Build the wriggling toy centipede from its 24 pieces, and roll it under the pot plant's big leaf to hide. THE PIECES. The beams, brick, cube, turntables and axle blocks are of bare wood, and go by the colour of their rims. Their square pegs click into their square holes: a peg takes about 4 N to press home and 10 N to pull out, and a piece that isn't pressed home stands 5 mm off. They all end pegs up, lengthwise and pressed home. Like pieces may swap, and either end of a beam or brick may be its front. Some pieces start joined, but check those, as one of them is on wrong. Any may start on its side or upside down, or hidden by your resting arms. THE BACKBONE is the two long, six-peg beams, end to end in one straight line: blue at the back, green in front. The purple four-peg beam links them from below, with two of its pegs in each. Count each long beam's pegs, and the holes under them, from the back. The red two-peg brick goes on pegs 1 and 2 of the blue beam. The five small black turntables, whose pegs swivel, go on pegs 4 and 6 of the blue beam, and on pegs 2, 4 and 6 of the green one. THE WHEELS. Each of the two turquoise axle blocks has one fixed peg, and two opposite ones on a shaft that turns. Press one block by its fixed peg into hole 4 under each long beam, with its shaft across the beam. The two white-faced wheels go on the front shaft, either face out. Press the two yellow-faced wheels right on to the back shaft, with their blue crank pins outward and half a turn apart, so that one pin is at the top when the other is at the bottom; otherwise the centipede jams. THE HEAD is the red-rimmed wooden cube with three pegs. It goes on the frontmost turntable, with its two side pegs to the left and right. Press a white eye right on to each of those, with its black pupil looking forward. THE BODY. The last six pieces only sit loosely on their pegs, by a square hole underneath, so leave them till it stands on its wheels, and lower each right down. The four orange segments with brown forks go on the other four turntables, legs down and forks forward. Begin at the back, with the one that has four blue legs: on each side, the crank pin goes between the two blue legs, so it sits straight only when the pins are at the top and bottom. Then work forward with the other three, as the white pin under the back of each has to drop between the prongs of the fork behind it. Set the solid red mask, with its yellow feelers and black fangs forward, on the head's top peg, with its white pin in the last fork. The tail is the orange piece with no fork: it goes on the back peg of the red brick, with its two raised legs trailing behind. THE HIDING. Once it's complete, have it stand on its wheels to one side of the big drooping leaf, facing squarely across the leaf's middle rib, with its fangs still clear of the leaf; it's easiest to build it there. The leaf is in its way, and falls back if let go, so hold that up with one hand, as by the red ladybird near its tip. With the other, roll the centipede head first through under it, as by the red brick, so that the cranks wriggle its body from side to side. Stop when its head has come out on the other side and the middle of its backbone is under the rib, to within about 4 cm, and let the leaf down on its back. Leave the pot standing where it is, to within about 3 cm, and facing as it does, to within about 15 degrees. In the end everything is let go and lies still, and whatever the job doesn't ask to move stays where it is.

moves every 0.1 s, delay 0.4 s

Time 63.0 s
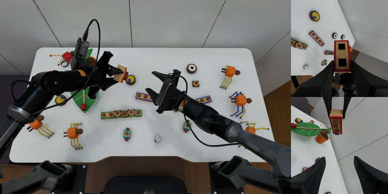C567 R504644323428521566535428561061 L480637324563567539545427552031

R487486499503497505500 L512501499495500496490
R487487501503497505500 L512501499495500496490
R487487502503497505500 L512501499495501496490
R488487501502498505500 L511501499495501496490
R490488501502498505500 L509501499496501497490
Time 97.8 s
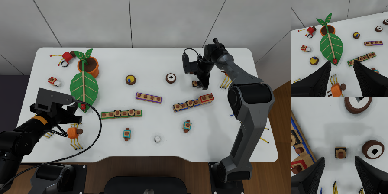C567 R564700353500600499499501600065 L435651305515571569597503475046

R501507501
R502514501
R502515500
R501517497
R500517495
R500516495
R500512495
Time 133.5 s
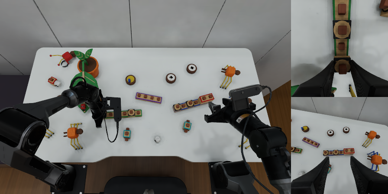C567 R564651308483572567597502523045 L453702312500600501507501400031

L501502500500501499490
L501502500
L501502500
L500503500
L500503499
L500503499
L500503499
L500504499
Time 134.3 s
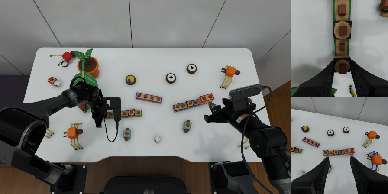C567 R564651308483572567597502523045 L453702312501600501506501400031

L500504499
L500504499
L500504499
L500502500
hold
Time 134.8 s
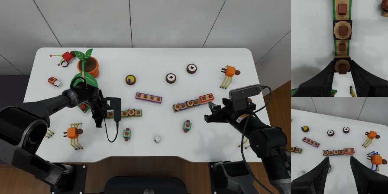C567 R564651308483572567597502523045 L453703312501600501506501400031

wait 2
L499505497499500501490
L498509494498501501490
L497511492497501502490
L496513490496501502490
L495514488495501503490
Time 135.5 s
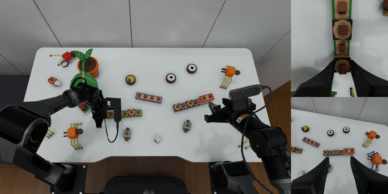C567 R564651308483572567597502524045 L453704312501600501506501400031

L494514487495501503490
L494513486495501503490
L494513487495501503490
L496508492497500502490
L499504497499500501490
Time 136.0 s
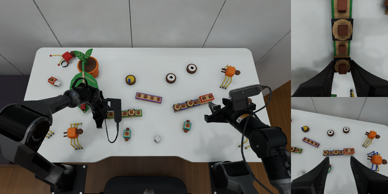C567 R564651308483572567597502524045 L453706312501600500506500400030

L500502498500500500490
L501499501501500500490
hold
hold
hold
hold
L500499500501501500516
L500500500501501500516
L500500500501500500514
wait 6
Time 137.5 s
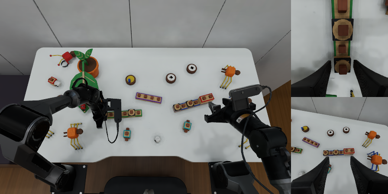C567 R564651308483572567597502524045 L453706312501600501506501400045

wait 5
R495503502498498500516 L500484501500501500520
R490506503496497501516 L500469501500500500520
R492506503496497501508 L500472501500500500510
R493508503496498500500 L499468502500497500500
R492508502495498500500 L497464503500494500500
R490509503495497501500 L496456504500492500500
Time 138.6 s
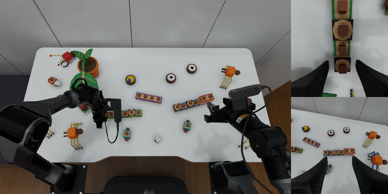C567 R562651308481572567597502525060 L453703312501600502506502400064

R493507503496498501500 L497467504500494500500
R492508502495498500500 L493467505500490500500
R489508502495497500500 L490465507500486499500
R489509502495498501500 L489465508500484499500
R489511502494497500500 L488465511500482499500
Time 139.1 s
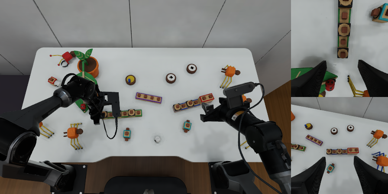C567 R560654309479575562596504528060 L453688313501600503512503401065

R487512502493497500500 L488466513501479499500
R485513502492496499500 L488467519503477497500
R484514501492496499500 L489469524506476496500
R484515501492496499500 L489473527507476496500
R484516500492496499500 L489475528507476495500
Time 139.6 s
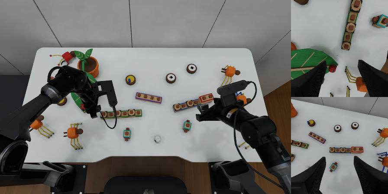C567 R555656309476579556594506532060 L449676317501600505532504405065

R484516499492496498500 L487477528506476495500
R483515499492496498500 L486478527506476495500
R483515498492496498500 L485480526505475495500
R484516497492496498500 L484483526504475495500
R484517496492496497500 L482486526503475495500
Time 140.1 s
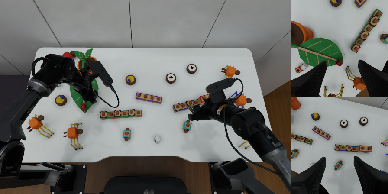C567 R548661309473584547592509537060 L444666327503599515561510421065

R484517495492496497500 L481490525502476495500
R484517495492496497500 L480493524501476495500
R484518494492496496500 L479494523501476495500
R484518493492496496500 L478495523501475495500
R485518492492496496500 L477496522500475495500
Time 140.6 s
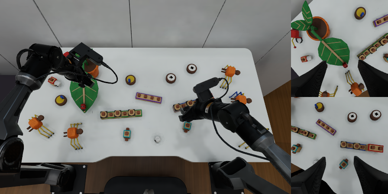C567 R541667308473589536590510542060 L438659336503597523584510447065

R485518492493496496500 L476498522500475495500
R485519491493496495500 L474500521500475495500
R486519490493496495500 L473502520500475495500
R486519491493496495500 L472503520499475495500
R487518490493496495500 L472505519499476496500
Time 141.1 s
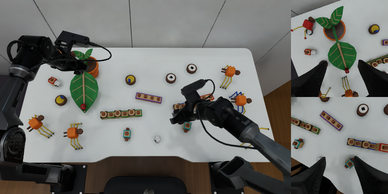C567 R534673305475593526588511546060 L429656344501597526597505478065

R487518489494496495500 L471507518499476496500
R488519488494496494500 L470509516499475495500
R488519488494497494500 L469510516499475495500
R488519488494497494500 L468512515498475495500
R489519487494497494500 L468514515498476496500
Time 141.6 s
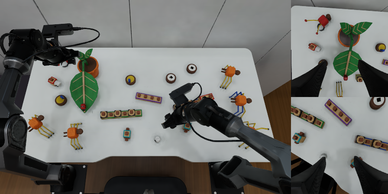C567 R528679301479596517585510551060 L419658351498597525599499512065

R490519486494496494500 L468518513497476496500
R491519486495496493500 L467520511497476496500
R492519485495496493500 L467524508496475496500
R492520485495496493500 L467526507496475496500
R493520485495496493500 L468530505495476496500
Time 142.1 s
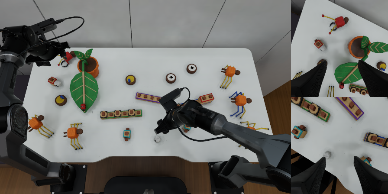C567 R522685296484598510583508555060 L408663355496598522589493545065

R493520484496496493500 L468533503494476496500
R497514489497498494500 L477523503496484497500
R498513490497498495500 L480525500495486497500
R498513490497498495500 L481528497494487498500
R498513490497498495500 L482529496494486498500
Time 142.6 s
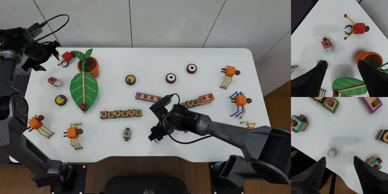C567 R518692290491600504580505560060 L397674356496599513569493572065

R499512490498498495500 L485529496494488498500
R500510492498498496500 L488526497496492498500
R501509494498499496500 L491522498497494499500
R502508495498499496500 L492519499498496499500
R502508495499499497500 L494517499498496499500
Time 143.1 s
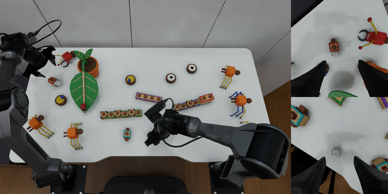C567 R515696287495600501579503562060 L391685354498600504554498584065

R502507496499499497500 L494516498498497499500
R502507496499500497500 L494515498498497499500
R503507496498500497500 L495514498498497500500
R503506496499500497500 L495514498498497500500
R503506497499499497500 L495513498498497499500
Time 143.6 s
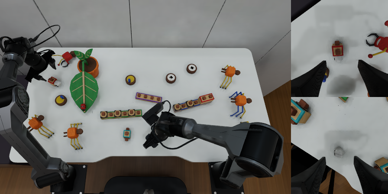C567 R515697285497600501577502563060 L389691354499600501550500587065

R502505497 L496510498
R503505498 L496508498
R503504498 L497505499
R503504499 L497505500
R504504499 L497505500
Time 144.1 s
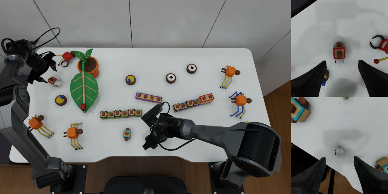C567 R514698284499600500577501563060 L388694353499600499547501588065

R504504499 L497505500
R504504499 L497505500
R504504499 L497504500
R504504499 L498503500
R503504499 L498501501
R503503499
R502502499
R502501499
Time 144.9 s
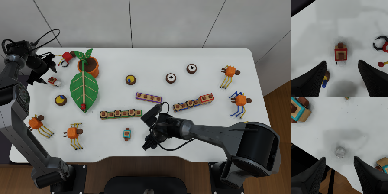C567 R514699284499600500577501564060 L388696352500600498547502588065

R502501499
R502501499
R502501499
R502501499
R502501499
R502501499
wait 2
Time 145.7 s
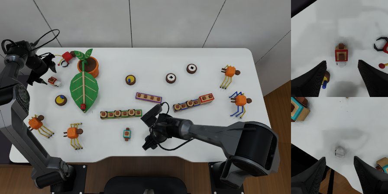C567 R514699284500600500577500564060 L387696353499600498546502589065

hold
R501509499 L500508501
R500516500 L499514502501499501500
R499518500500501501500 L499516502
R497516501 L500517499
R497514502 L501517497
R497512502 L501515497
R497508502 L501511496
R497506502 L500509496
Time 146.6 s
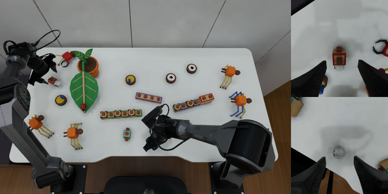C567 R516704283502600499577499564060 L387700354499600501546500589065

R497507502 L500510496
R498508502 L500511496
R498509502 L501513496
R498506502 L501510495
R497504502 L501507495
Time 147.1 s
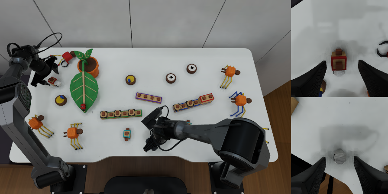C567 R515708283501600499577500564060 L387703355499600501546500589065

R497501502 L500504496
R498501502 L500503496
R498500502 L500503496
R498500502 L500502496
R498500501 L500502496
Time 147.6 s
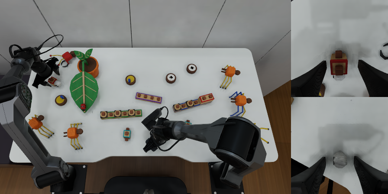C567 R515710283501600499577500564060 L387706354499600501546500589065

R498500501 L500502496
R498500502 L500502496
R498500502 L500502496
R498500502 L500502496
R497500502 L501502497
R497500502 L501501498
R498500501
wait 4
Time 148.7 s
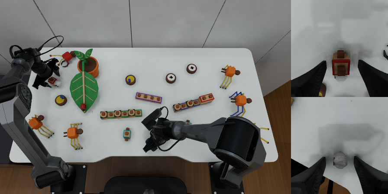C567 R515710283501600499577500564060 L387707353499600499545501589065

R499500501501500500460 L500499501500500500460
R499500501501500500460 L500499501500500500460
R500500501500500500460 L500499501500500500460
R500500500500500500474 L500499501500500500469
R500500500500500500475 L500499501500500500470
R499500500500500500475 L500499501500500500470
R499500500500500500475
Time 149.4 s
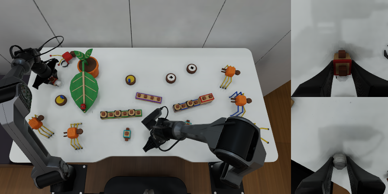C567 R515710284501600500577500563026 L387707353499600499545501589031

hold
hold
hold
hold
hold
R500489500 L501484500
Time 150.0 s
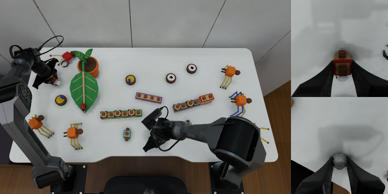C567 R515710284501600500577500563026 L387706354499600500545501589031

R500478500 L502467500501501500490
R500464500498505502490 L511448501503507501490
R499454501497511504490 L519433503505512501490
R499453500495515506490 L529432506508518502490
R500456499494518507490 L535438506510522502490
R501461498493518508490 L539448504510524502490
R500464497493518508490 L540456501509524501490
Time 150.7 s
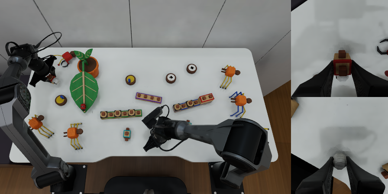C567 R515703284500600500579500561026 L389695353498600500548501588031

R499468498493517508490 L542465496507524501490
R499470498493517508490 L542469494506524500490
R498477499495512506490 L531479494504518500490
R498478499494512506490 L531481494504518500490
R497477499494514507490 L533481492505520500490
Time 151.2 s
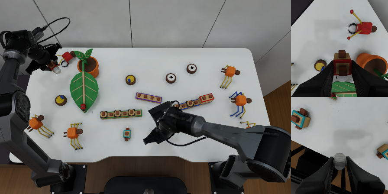C567 R516689284491599493591511541026 L402674356496599513573494569031

R497475500493516509490 L539479491506524501490
R496474500493517509490 L542477492507525501490
R495474500493516509490 L542478493509525501490
R495475501493516509490 L540480493510525501490
R495476502492517510490 L539482492510525501490
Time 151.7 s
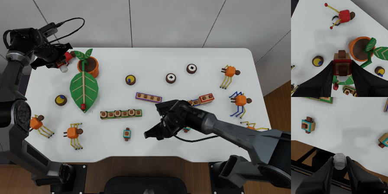C567 R516682284482598488596520522026 L414667353499598518589493546031

R494476503492517510490 L539483492510525501490
R494477503492516510490 L539484491510525502490
R493477504493516510490 L539484490510525502490
R493477505493516510490 L539485489511524501490
R493477506493516511490 L538486488511524501490
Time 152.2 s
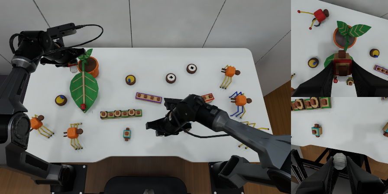C567 R516675285470594484595530497026 L429660350503596526599493513031

R493477506493516511490 L538487487511524501490
R493478507493515511490 L537488486511524501490
R493478507493515511490 L537489485512524501490
R493479508493515511490 L536490485512524501490
R493479509493515511490 L536490484512524502490
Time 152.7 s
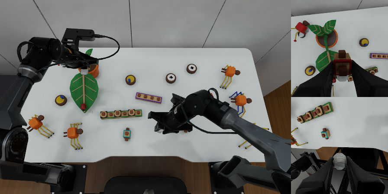C567 R514669288456589484588538473026 L443656346510593534598497479031

R493479510493516511490 L535490483512524502490
R494480511493516511490 L535491482512523501490
R494480512493516511490 L534492481513523501490
R494481513493516511490 L533493480513523501490
R495481514494516511490 L533494479513523501490
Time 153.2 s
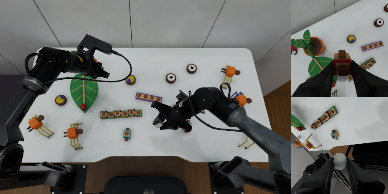C567 R512664292444581486575544451026 L457654340518589541585506448031

R495482516494516511490 L532494479513523501490
R496482516494516512490 L532495478513522500490
R496483517494516512490 L531496477514522500490
R496483517494516512490 L531497476514522500490
R496483518494516512490 L530498475514522500490
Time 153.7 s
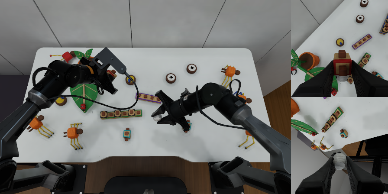C567 R511658297432573492558546432026 L470653332528584545564519425031

R497483519494516512490 L529500475514522500490
R497484518494515512490 L527502475514520500490
R497486516495513511490 L525502478512517499490
R497488514496511510490 L521502481510514499490
R498491509497507507490 L513499489507509498490
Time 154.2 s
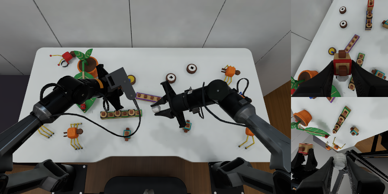C567 R509654304423564501536545418026 L481654322540578547537534413031

R496494507498505505490 L512497492506506498490
R495497505499503504490 L512497494505504497490
R494498505499503504490 L513497494504503497490
R494498504499502503490 L511498495503503498490
R494498503499502503490 L509499496503502498490
